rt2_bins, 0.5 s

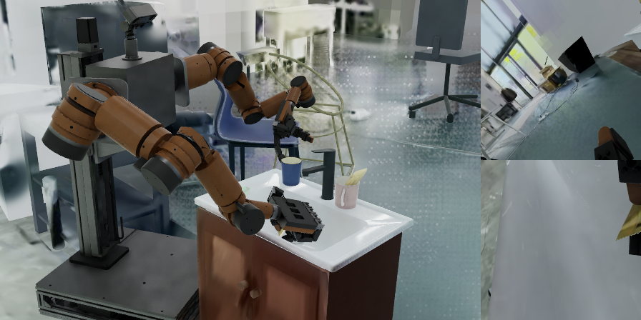R 528 -114 -67, -49 23 -84, -87 -14 47, 7, tips -96 -82 140, -91 -104 136, -52 -100 131, -38 -91 42, -19 -109 35. L 439 510 47, 94 0 -35, 1 -100 2, 151, tips -94 46 167, -183 208 115, -160 232 111, -37 91 42, -19 109 35. Camera 942 -1677 778, -32 88 -34, 94 34 0

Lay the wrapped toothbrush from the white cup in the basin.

0 128 128 149 128 128 128 108 129 140 139 101 90 143 88 70 145 128 128 128 128 128 128 128 128 128 128 128 128 0 128 128 128 128 128 128 128 128 128 128 128 128 128 128 128
